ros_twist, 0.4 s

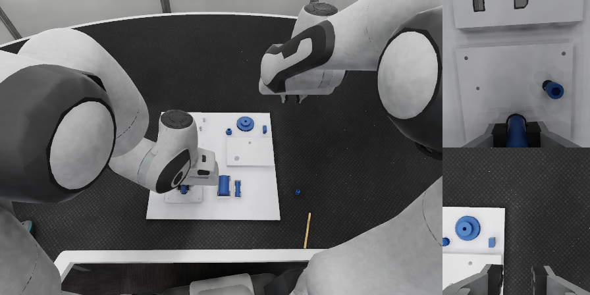R 501 -270 171, 0 0 -100, -15 -99 0, 25. L 327 73 42, -12 7 -99, -15 -99 -5, 15. Camera -11 13 809, 51 -8 -86, -14 -99 0

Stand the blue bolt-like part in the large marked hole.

right_twist: {linear: {x: 0.000, y: 0.000, z: 0.000}, angular: {x: 0.00, y: 0.00, z: 0.00}}
right_gripper: {position: 0.026}
left_twist: {linear: {x: -0.011, y: 0.006, z: -0.009}, angular: {x: -0.13, y: -0.23, z: 0.01}}
left_gripper: {position: 0.000}
